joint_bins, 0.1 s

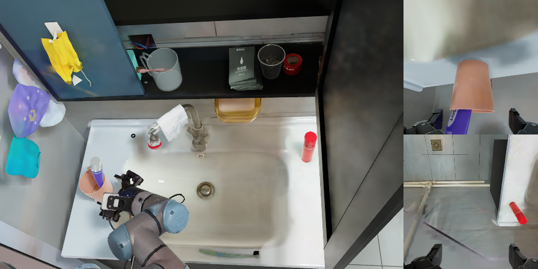R joints 44 -127 110 -94 -70 -41, 371 -367 427, 50 0 -87, 2 100 1, 88. L joints 49 -98 151 -116 -31 -120, 392 448 113, 39 81 -45, -90 43 -1, 87. Camera -1 -8 1181, 47 15 -87, 7 -99 -13

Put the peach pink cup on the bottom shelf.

128 128 128 128 128 128 255 131 132 129 118 129 134 255
